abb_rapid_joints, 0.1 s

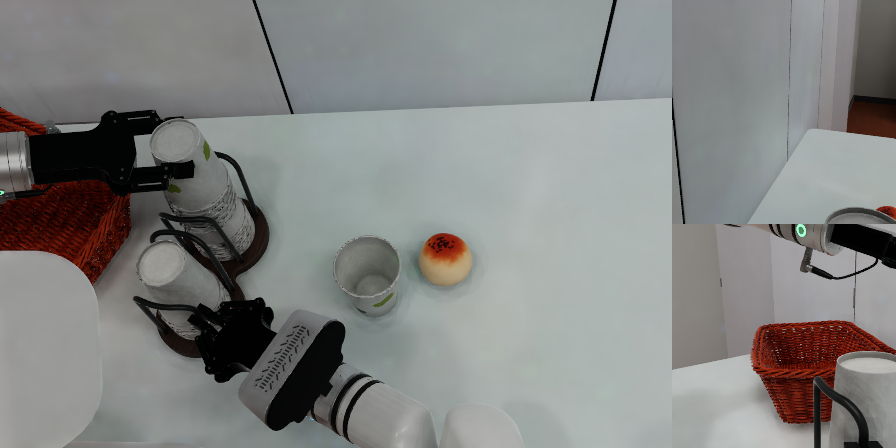R joints -5 119 -134 -68 -43 -29 43, 281 71 95, 49 83 -26, 86 -50 0, 6. L joints -26 -96 97 53 63 68 -83, 421 89 203, 31 -88 -35, -94 -33 0, 50. Camera 5 -195 806, 47 16 -87, 7 -99 -15
T_ROB_R: MoveAbsJ [-5.1,119.3,-134.0,-68.0,-43.3,-29.2,43.2], vmax, fine, tool0;
T_ROB_R: g_MoveTo 6.3;
T_ROB_L: MoveAbsJ [-25.8,-95.8,96.9,52.7,63.3,67.9,-83.3], vmax, fine, tool0;
T_ROB_L: g_MoveTo 49.7;

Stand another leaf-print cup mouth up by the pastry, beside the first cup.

T_ROB_R: g_MoveTo 0.0;
T_ROB_L: MoveAbsJ [-25.1,-93.8,96.8,58.3,63.5,67.0,-88.2], vmax, fine, tool0;
T_ROB_L: g_MoveTo 6.3;
